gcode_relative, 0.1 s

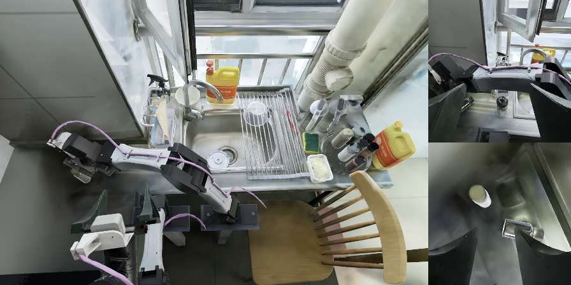R 170 392 154, 30 72 -63, 93 -38 1, 50. L -38 131 459, 98 11 18, 11 -99 0, 87. Camera -193 -47 962, 48 -3 -88, -3 -100 2

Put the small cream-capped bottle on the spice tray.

T1 G91 G1 X-0.7 Y6.2 Z-2.8 A0.2 B-0.1 C0.7 S49.6
T2 G91 G1 X0.0 Y0.0 Z0.0 A0.0 B0.0 C0.0 S87.0
